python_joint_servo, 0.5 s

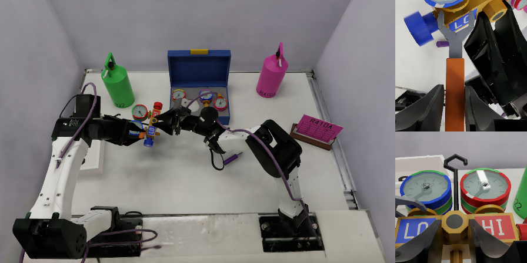R joints 43 119 67 63 -37 -1, 334 151 187, 16 98 15, 98 -17 10, 22. L joints -3 66 68 -62 24 -74, 255 199 234, 45 -44 -78, 76 -26 59, 16. Camera -173 20 939, 52 -1 -85, -2 -100 0
right.servo_j([0.752, 2.083, 1.161, 1.104, -0.645, -0.011])
right.gripper.move(0.022)
left.servo_j([-0.053, 1.148, 1.179, -1.077, 0.423, -1.296])
left.gripper.move(0.016)

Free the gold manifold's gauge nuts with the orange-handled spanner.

right.gripper.move(0.000)
left.servo_j([-0.061, 1.155, 1.153, -1.048, 0.413, -1.318])
left.gripper.move(0.000)
